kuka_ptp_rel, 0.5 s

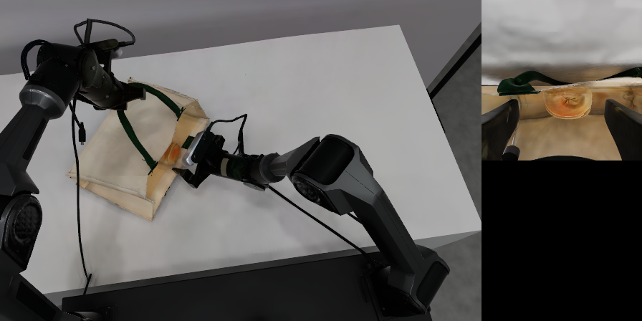R joints 38 140 -68 -21 -39 10, 375 93 56, 50 72 -49, -82 57 1, 86. L joints -16 111 -93 5 60 -10, 436 208 230, 29 -4 -95, 13 99 0, 13. Camera -13 10 880, 40 -6 -92, -14 -99 0

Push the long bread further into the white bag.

R: PTP_REL {A1 0.79, A2 8.42, A3 -16.01, A4 -5.67, A5 5.33, A6 6.01}
R: GRIP(77.5)
L: GRIP(0.0)
